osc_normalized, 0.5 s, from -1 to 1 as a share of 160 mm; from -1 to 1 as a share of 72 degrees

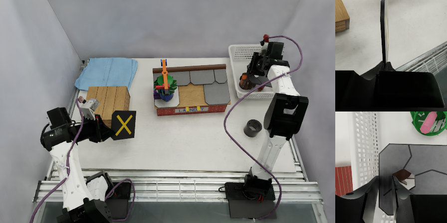R 557 -378 146, 73 6 -68, -8 -98 -17, 22. L 189 264 219, 60 -57 -57, -37 -82 43, 4. Camera -157 10 958, 51 3 -86, 1 -100 -4

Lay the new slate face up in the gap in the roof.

[0.001, -0.002, 0.002, 0.000, 0.000, 0.000, 0.78, 0.027, -0.249, 0.167, 0.318, -0.266, -0.124, 1.00]
